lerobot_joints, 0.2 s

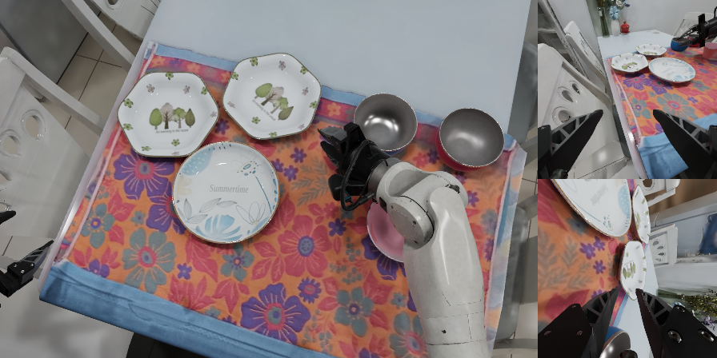R joints -61 -65 61 -82 -47 -28 41, 556 -33 89, 49 69 -53, 39 36 85, 30. L joints 131 -76 -151 -122 -8 28 -71, 243 412 124, 75 -28 -60, -36 -93 -1, 82. Camera 164 -27 942, 32 9 -94, 26 -96 0
{"right_j1.pos": -60.7, "right_j2.pos": -65.1, "right_j3.pos": 60.6, "right_j4.pos": -81.7, "right_j5.pos": -47.4, "right_j6.pos": -28.1, "right_j7.pos": 40.5, "right_grip.pos": 37, "left_j1.pos": 131.4, "left_j2.pos": -76.4, "left_j3.pos": -151.0, "left_j4.pos": -122.2, "left_j5.pos": -7.6, "left_j6.pos": 28.1, "left_j7.pos": -71.5, "left_grip.pos": 100}

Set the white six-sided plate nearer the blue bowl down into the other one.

{"right_j1.pos": -56.5, "right_j2.pos": -67.4, "right_j3.pos": 56.4, "right_j4.pos": -73.3, "right_j5.pos": -54.1, "right_j6.pos": -34.3, "right_j7.pos": 34.5, "right_grip.pos": 37, "left_j1.pos": 131.4, "left_j2.pos": -76.4, "left_j3.pos": -151.0, "left_j4.pos": -122.2, "left_j5.pos": -7.6, "left_j6.pos": 28.1, "left_j7.pos": -71.5, "left_grip.pos": 100}
